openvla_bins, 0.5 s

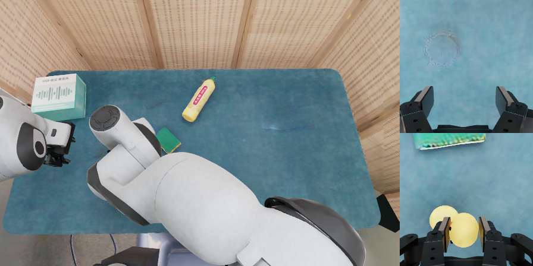R -223 88 790, -4 37 93, 61 75 -27, 31. L -454 60 764, -3 35 94, -5 94 -35, 66. Camera 876, 0 -35 -94

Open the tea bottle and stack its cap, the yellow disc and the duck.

101 135 127 128 126 121 0 115 127 125 128 127 127 198
